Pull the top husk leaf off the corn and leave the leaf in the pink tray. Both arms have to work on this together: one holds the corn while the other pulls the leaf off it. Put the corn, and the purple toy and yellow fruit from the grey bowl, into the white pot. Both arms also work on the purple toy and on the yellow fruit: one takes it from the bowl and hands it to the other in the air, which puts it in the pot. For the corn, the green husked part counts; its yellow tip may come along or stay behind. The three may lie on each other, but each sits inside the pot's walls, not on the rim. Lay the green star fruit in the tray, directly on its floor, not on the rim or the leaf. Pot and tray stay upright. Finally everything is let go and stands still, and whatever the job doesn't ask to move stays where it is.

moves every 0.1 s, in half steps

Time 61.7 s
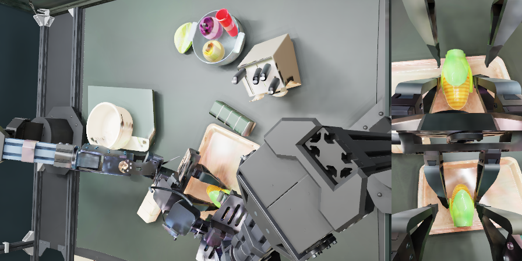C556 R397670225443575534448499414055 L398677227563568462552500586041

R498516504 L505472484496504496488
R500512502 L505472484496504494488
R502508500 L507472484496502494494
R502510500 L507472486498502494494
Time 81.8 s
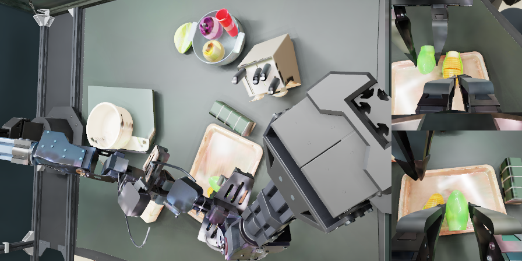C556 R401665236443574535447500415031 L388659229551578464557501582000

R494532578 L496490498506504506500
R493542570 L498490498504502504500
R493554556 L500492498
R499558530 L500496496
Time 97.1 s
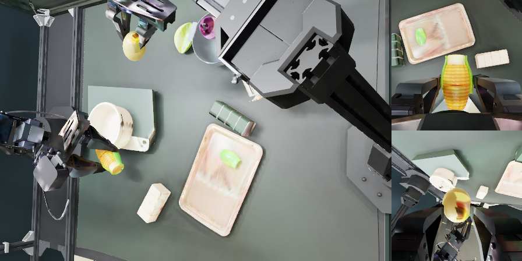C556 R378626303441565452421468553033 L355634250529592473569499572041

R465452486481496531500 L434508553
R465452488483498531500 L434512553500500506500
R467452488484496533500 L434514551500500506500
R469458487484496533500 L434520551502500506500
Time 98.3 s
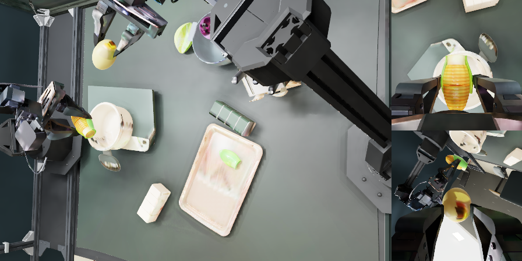C556 R367619300426521436435453560033 L325644270523595477575498567041

R494488494489498521500 L500540508
R494486494491498518500 L500538508498498506500
R496486494491500516500 L502534508496498506500
R496486496491500514500 L502532506496496506500
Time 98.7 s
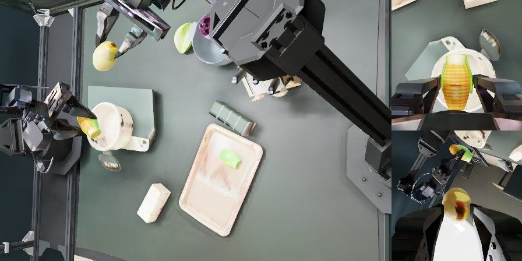C556 R366620300426513434437452561033 L325647270523595477575497566041

R496490494491498516500 L500526506498496506500
R496492496489498521500 L500520506498496506500
R498492496489500519500 L502514506498496506500
R500488496493500512500 L500514506498496506500
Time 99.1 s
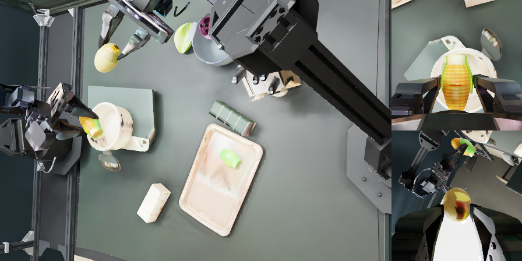C556 R366622299426503433440451563033 L325649270523595477575497566041

R500484498496500508500 L500514506498498506500
R498480496498500508500 L502514504496496506500
R498480498498502508500 L500514506498496506500
R498478498498502508500 L500514504496496506500
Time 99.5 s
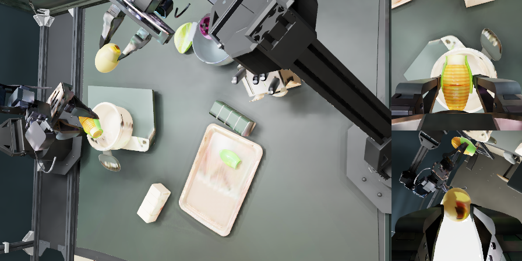C556 R366622299426502433441451564033 L325649270523595477575498566041

R498480498498502506500 L502512506498498506500
R498480498 L502512506498496506500
R500480496 L502512506498496506500
R500480496 L502512506498498506500
R500480496 L502512506498498506500
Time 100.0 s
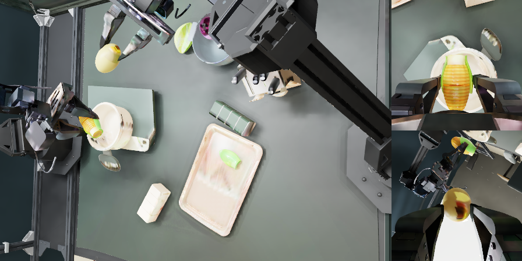C556 R366622299426502433440451564033 L325649270523595477575498566041

R498480498500500506500 L502512506498496506500
R498480498500500506500 L502512506498496506500
R498478498500500506500 L502512504496498506500
R498478498500500506500 L502512504496498506500
R498476498500502506500 L502512506498496506500
R498476498500502508500 L502512506498496506500
R498476498500502508500 L502512506498496506500
R498476498500500508500 L502522506498496506500
R498476498500502506500 L502530506498496506500
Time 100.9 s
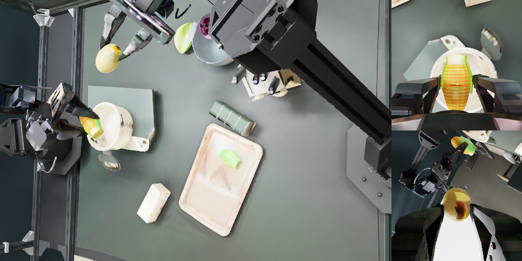C556 R366622299426502432440451564033 L325650270523595477575498566041

R498476498500502506500 L502534506498496506500
R498476498500502506500 L502530506496498506500
R500476498500500506500 L502528506496498506500
R500476498500500506500 L500530506496496506500
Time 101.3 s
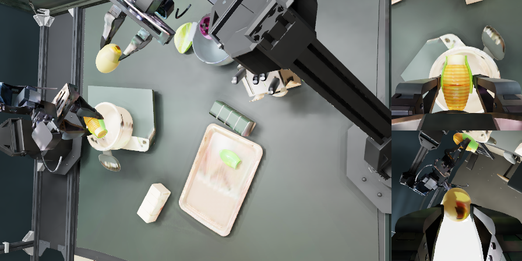C556 R366623299426502433440451564033 L325653270523595477575498566041

R500476498500500506500 L500530506498496506500
R498476498500500506500 L500530506498496506500
R498476498500502506500 L500526506498496506500
R498476498500502506500 L500520506496498506500
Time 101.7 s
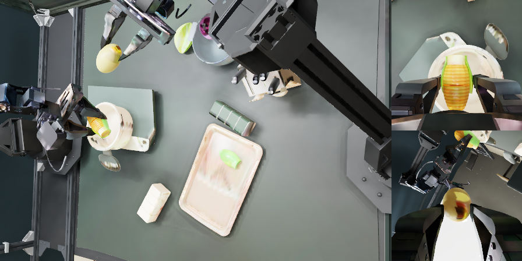C556 R366623299426502432440451564033 L325655270523595478575497567041

R498474498500502508500 L500516506496498506500
R498474498500500508500 L498516506496496506500
R500474498500500508500 L498516504498496506500
R498476498500500506500 L498514504498496506500
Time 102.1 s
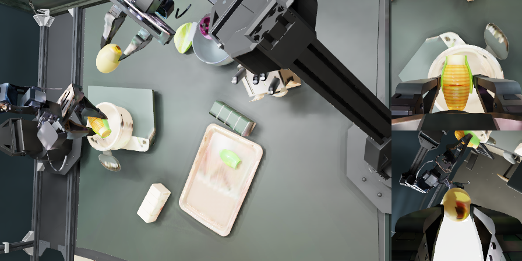C556 R366623299426502432440451564033 L325655270523595477575498566041

R498476498500502506500 L498514506498496506500
R498476498500502506500 L500512504498496506500
R498476498500502506500 L500512504498496506500
R498474498500502508500 L500512504498496506500
R500474498500500508500 L500512506498498506500
R500474498500500508500 L500512504496496506500
R498476498500502506500 L500512504496496506500
R498476498500502506500 L500512504498498506500
R498476498500502506500 L500512504498498506500
R498474498500500506500 L500524506498496506500
R500474498500500508500 L500536506498496506500
R498476498500502506500 L500546504496498506500
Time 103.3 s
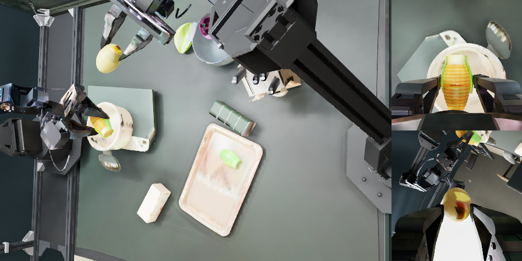C556 R366623299426502432440451564033 L325658271523595478575498566041

R498476498500502506500 L500548504496498506500
R498474498500502508500 L498548506496496506500
R500474498500500508500 L496548506498496506500
R500474498500500508500 L496536506498496506500
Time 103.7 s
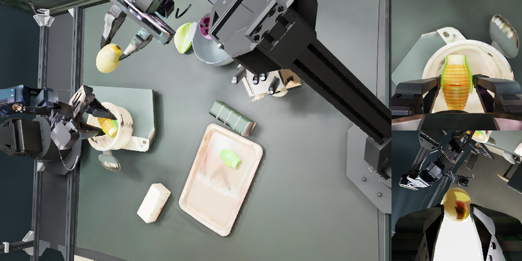C556 R366623299426502432440451564033 L326663271523595477575498566041

R498476498500502506500 L496526504496496506500
R498476498500502506500 L496518504496496506514
R498476498500502506500 L496516506498496506506
R498474498500500506500 L496516504498496506500
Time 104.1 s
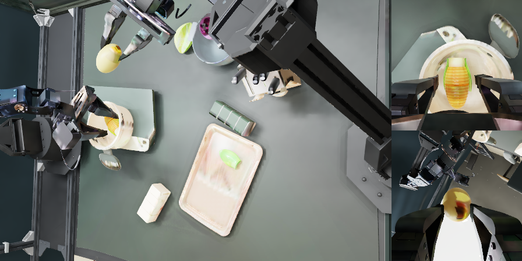C556 R366623299426502433440451564033 L326664271523595477575497566049

R500474498500500508500 L496514504498496506500
R498476498500500508500 L496514504498496506500
R498476498500502506500 L496514504498498506500
R498476498500502506500 L496514504496496506500
R498474498500502508500 L496514504496496506500
R498474498500500506500 L496514504496496506500
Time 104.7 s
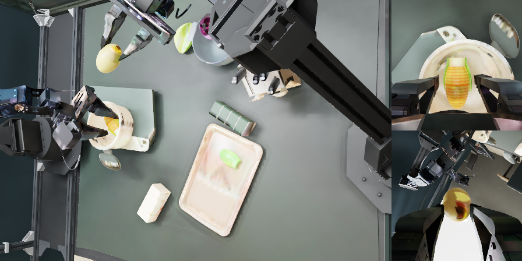C556 R366623299426502433440451564033 L326664271524594477575497566048

R498474498500500506500 L496514504498498508500
R498476498500502506500 L496514504498498508500
R498476498500502508500 L496486504498496506500
R498474498500502508500 L498456504498496506500
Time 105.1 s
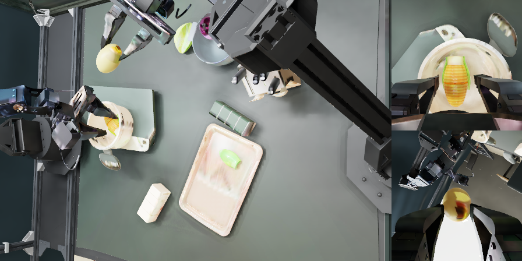C556 R366623299426502433440451564033 L325663271522595477575498567048

R498474498500502508500 L502440506504498502500
R498474498500500506500 L506438506510500498500
R500476498500500506500 L508450506522502491500
R498476498500502506500 L512458507531502487500
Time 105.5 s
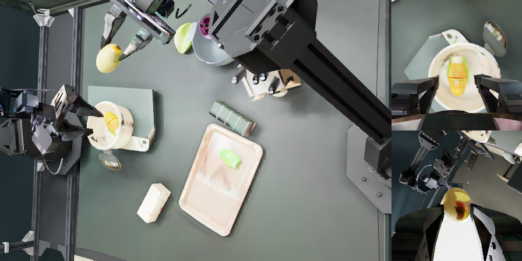C556 R366623299426502433440451564033 L325652271526595486575489566048

R498476498500502506500 L516460509537502484507
R498474498500500506500 L518464509539504484507
R498474498500500508500 L521466511539504486505
R498476498500500508500 L523466511539504486500
